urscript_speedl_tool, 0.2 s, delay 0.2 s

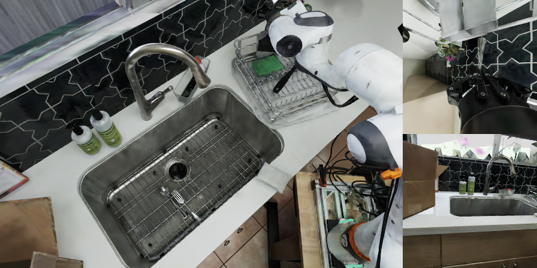R 281 661 882, 7 35 93, -100 -3 8, 5. Camera 1151, 1 89 46, 100 -1 0

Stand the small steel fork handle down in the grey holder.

speedl(in_tool([0.107, -0.019, 0.026, 0.00, 0.00, 0.00]), a=5)
rq_move(255)
